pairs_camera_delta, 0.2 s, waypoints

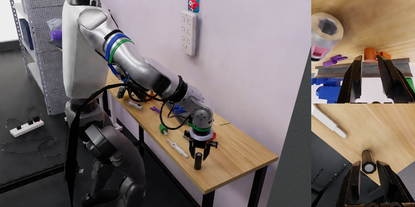R 129 158 831, 2 81 58, 96 14 -23, 25. L -48 -24 1214, 61 71 36, 4 -47 88, 23. Camera 585, 0 -88 -48

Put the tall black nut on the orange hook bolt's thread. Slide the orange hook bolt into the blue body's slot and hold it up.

R: position x=-1 y=+0 z=+1 rotation rx=+0.0 ry=+0.0 rz=-0.1 grip=-25 | L: position x=+1 y=+0 z=+0 rotation rx=+0.5 ry=+0.4 rz=+0.2 grip=-23
